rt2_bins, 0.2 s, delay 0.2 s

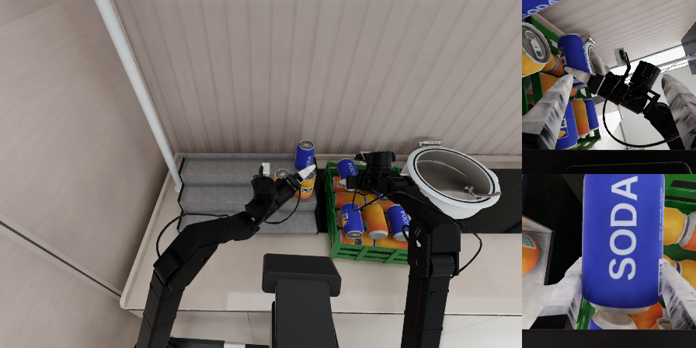R 529 -247 177, 67 21 -71, 17 -98 -13, 66. L 436 -58 305, 72 -69 2, -25 -24 94, 87. Camera -46 46 843, 66 4 -75, 6 -100 -1

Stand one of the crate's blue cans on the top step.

0 110 155 153 111 101 168 190 128 128 128 128 128 128 38
